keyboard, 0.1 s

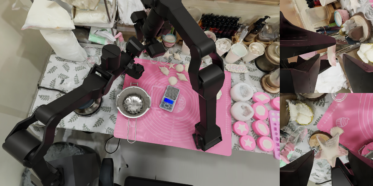R 4 575 400, -30 95 -1, 42 12 -90, 47. L -9 575 384, 56 31 77, -41 91 -8, 33. Camera 742, -1 95 32, 100 1 0

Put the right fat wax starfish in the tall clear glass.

R> x5 L> f2 x1
